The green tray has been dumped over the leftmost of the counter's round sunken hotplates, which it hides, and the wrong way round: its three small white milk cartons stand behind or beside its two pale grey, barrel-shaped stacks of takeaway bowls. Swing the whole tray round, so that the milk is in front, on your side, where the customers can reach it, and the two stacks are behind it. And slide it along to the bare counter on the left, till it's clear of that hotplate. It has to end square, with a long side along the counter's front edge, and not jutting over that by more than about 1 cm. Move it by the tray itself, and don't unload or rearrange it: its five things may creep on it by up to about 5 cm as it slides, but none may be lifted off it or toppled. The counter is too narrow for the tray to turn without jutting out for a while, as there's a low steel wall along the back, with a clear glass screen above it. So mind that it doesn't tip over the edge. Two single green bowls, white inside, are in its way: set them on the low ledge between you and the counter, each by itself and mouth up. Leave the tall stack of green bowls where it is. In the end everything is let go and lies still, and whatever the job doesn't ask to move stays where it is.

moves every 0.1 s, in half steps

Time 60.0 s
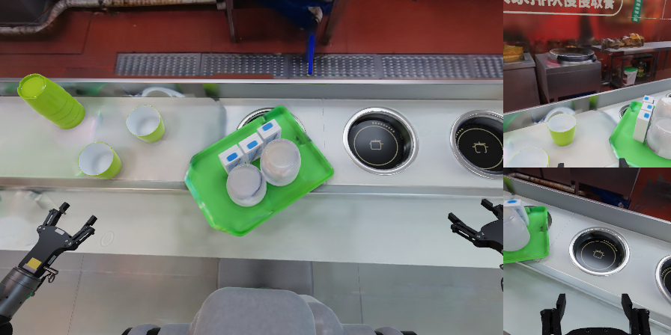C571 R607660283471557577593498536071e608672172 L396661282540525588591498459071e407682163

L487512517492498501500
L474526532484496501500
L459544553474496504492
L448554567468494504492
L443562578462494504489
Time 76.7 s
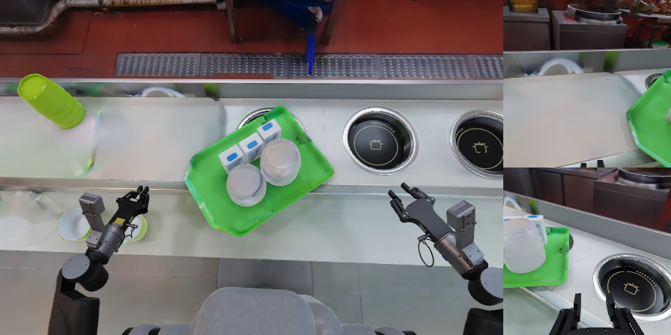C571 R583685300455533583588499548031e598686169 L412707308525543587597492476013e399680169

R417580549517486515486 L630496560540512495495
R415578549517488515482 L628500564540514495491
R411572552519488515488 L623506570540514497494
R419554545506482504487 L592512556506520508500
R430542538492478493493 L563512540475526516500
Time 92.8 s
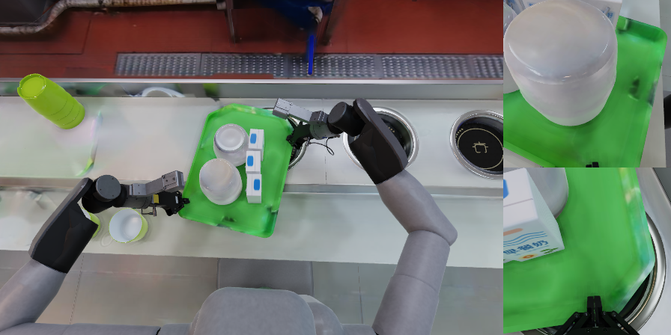C571 R519721350454587518537501593000e593674272 L441721301554584511521499402000e373653219

R516504471500492496500 L455506553498480504500
R514504467500492496500 L458504559500480502500
R510506463500492496500 L460502563500480502500
R506508462498492498500 L462502563500480502500
R503508460498492498500e523486487 L466502564502482500500
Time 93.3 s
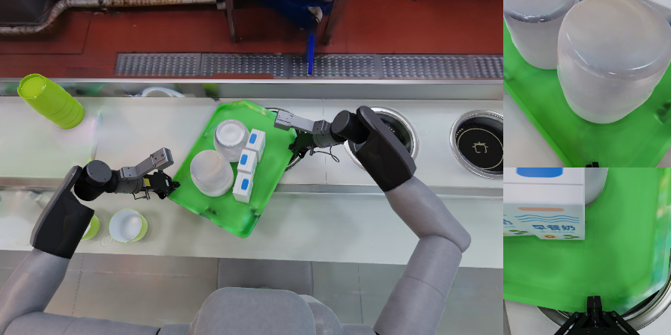C571 R520720342454588515530500596000e598673269 L433721315551584519537498407000e374660225

R503508458498492498500e525484486 L466502566502484500500
R503508460498492496500 L470500566504484498500
R499508460498492498500 L472500568504484498500
R495510458498492498500 L474500568504484498500
R491510456498490498500 L478500570504484498500
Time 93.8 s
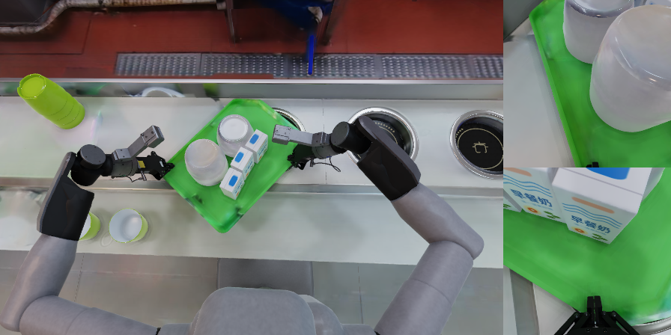C571 R519720332454588511522499598000e602671266 L427721331550582527548499412000e377667233

R487510455498490498500 L482502569502484498500
R485510455496490500500 L484502569502486496500
R483510457496492500500e508488497 L488500569504486496500
R481508461496492498500e506486500 L488500569504486498500
R478506465498490498500 L486500567506486498500
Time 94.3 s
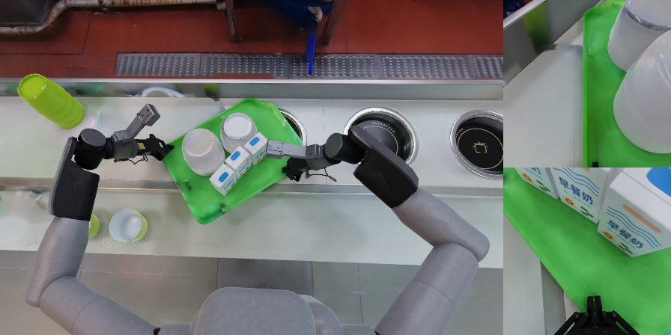C571 R514721323453588507514499599000e604670265 L426721347551579534557499418000e383673243

R468504468498492500500 L482502565506488496500
R460506468498492502500 L480502565506490494500
R456506469498492502500 L482500565506490494500
R450506471498492502500 L482500565508488496500
R444504471498492502500 L480500565508488496500
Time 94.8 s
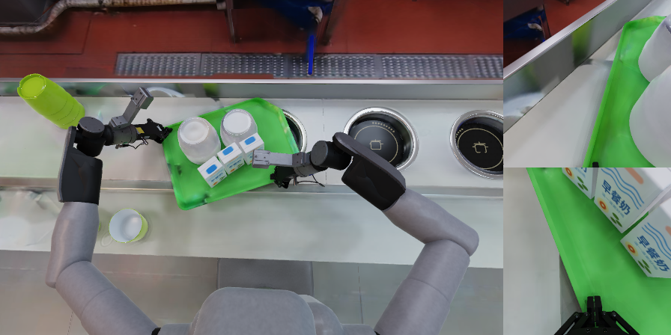C571 R504721318452587505508499600000e599672268 L423721363552574542564499423000e389676253

R432504474498492502500 L474500566508490494500
R422504477496492502500 L468500566506490494500
R409506480496492506500 L454500565506480496500
R401504486499492510500 L444500564508472496500
R399502488497492514500 L429502551506468496500
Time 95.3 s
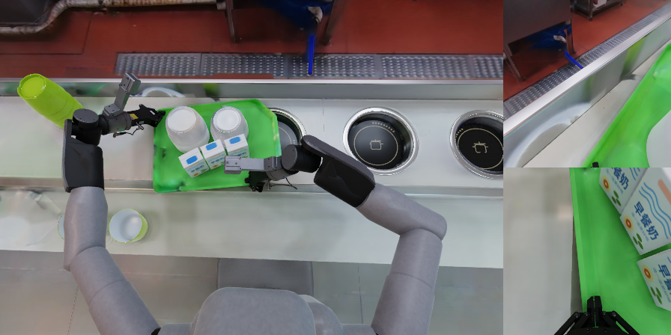C571 R483721315447585502502499600000e587677274 L414721378550568554574499433000e396676261

R399500490497494516500 L418502539504466498500
R403502494497498516500 L409502524502466500500
R405502494497498516500 L407504514502468500500
R409500494497498516500 L402506506502468500500
R409500494497498518500 L398508500500466500500
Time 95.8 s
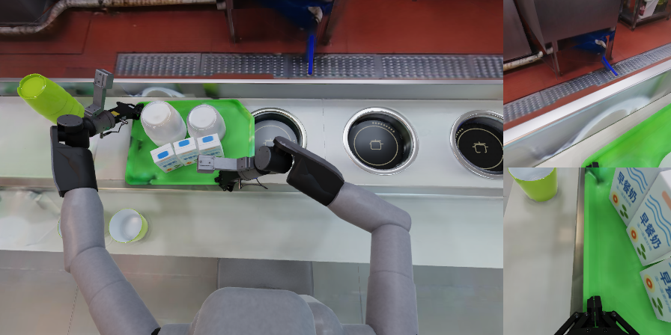C571 R459721315435576501500499600000e572683277 L394720384534565568590499456000e395676261

R415500493497498516500 L402508498498470502500
R421502493497500514500 L408508498500472502500
R433500494497500512500 L424504501500476502500
R445500493497498510500 L436506498500480500500
R464500494498500506500 L454506497498486500500
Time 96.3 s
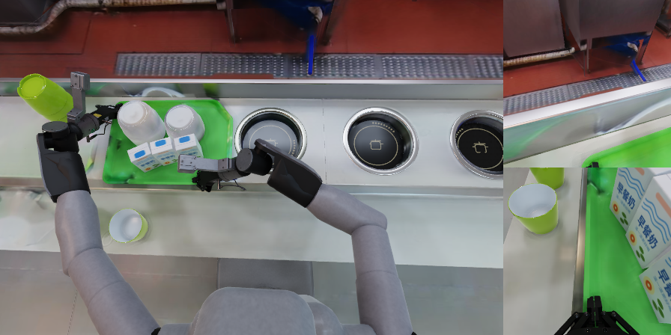C571 R443720315427569500500499600000e561688277 L377720385521564574596499474000e394675260

R476502496498500504500 L466506496498490502500
R488502495 L480506497498494502500
R496502496 L486506497
R498502496 L490504497
R498500496 L490504497
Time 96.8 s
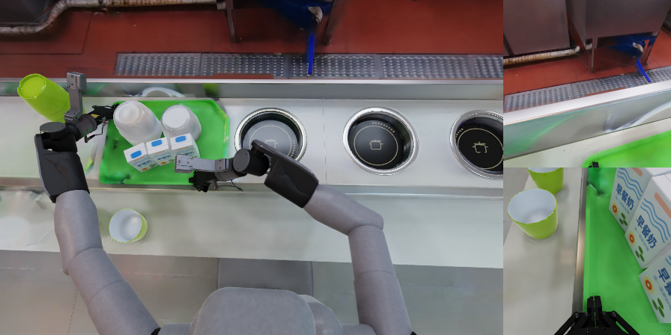C571 R441720315427568500500499600000e559688277 L375720385519564574597499476000e395675260

R498500496 L490504497
R498500496 L490504497
R498500496 L490504497
R498500496 L492504499
L494504498
L496502498
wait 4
R498486502 L500486496
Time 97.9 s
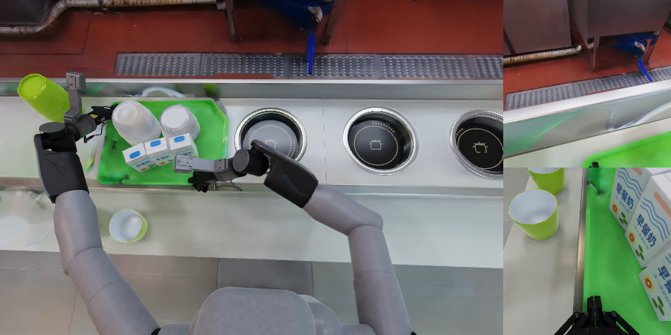C571 R441720315427568500500500600000e559688277 L374720384518565574597500477000e394675260

R496470504 L502472494
R495438510 L508440494
R495414516 L516416493
R512398493505502512519 L503400482508502497518
R530396468504502524519 L484394473512504497518
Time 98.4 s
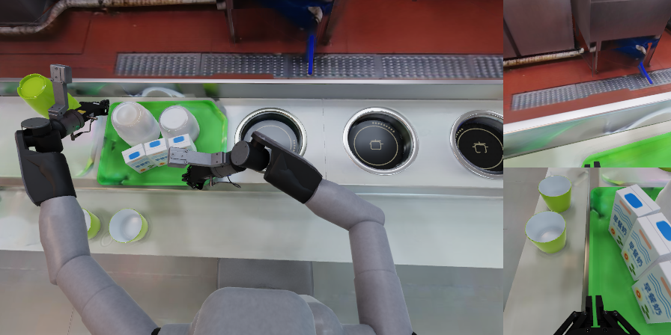C571 R441703312423564498499501600010e560684279 L371705380516564575598500479010e389672254

R542414461504502526531 L470406466510502497531
R544428463503502522519 L472416468510502495519
R534446470501502516518 L483436477508504496518
R525460482501504512510 L491454485506504498510
R514480497502504506505 L504472496504504498506
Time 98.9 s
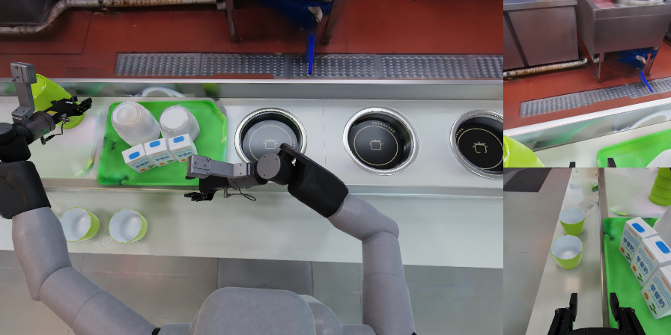C571 R449688302414551498499501600041e570691273 L363690373516561578598501479042e383668248

R506492506e512494501 L510484501
R505498510e510490503 L516490503
R503498510 L514492503
R503496508 L514492503
R503496508 L514492503
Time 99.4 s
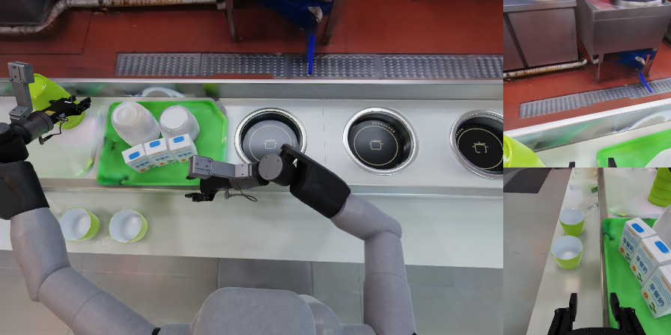C571 R449688303414551499499501600041e571690273 L363689372517560578598500478042e383667248

R501496508 L512494503
R500498506 L508494503
L504496502
hold
hold
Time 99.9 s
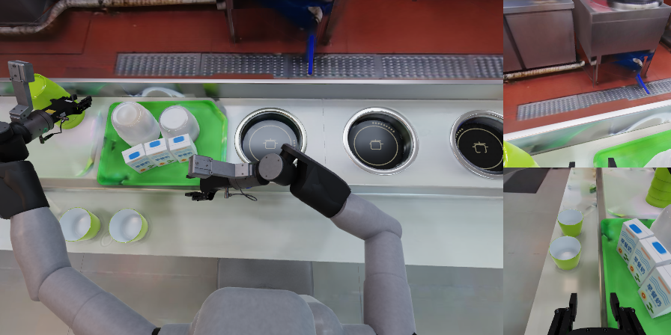C571 R449688303414551500500500600041e571690274 L364688373518560578597500477042e383667248

hold
hold
hold
hold
hold
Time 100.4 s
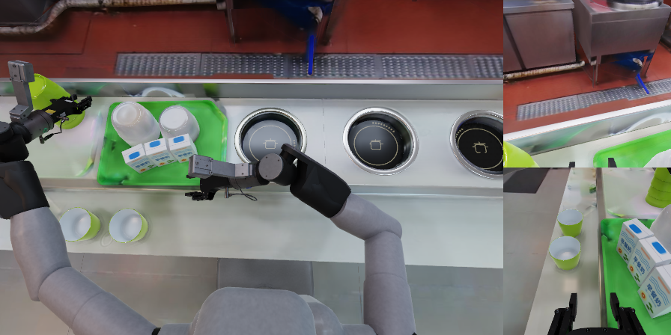C571 R449688303414551500500500600041e571690274 L364688373518560578597500477042e383667248

hold
hold
hold
hold
hold
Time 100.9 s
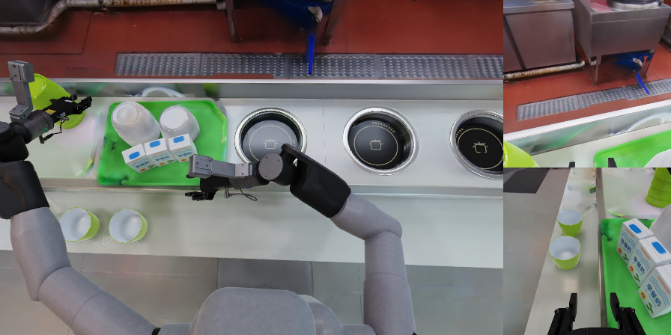C571 R449688303414551500500500600041e571690274 L364688373518560578597500477042e383667248

done
